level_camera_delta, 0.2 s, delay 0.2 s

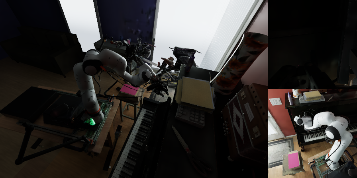R 283 781 719, 63 70 -34, -67 71 21, 46. Camera 1102, 0 70 71, 100 0 0

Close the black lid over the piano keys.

R490566472516499508501
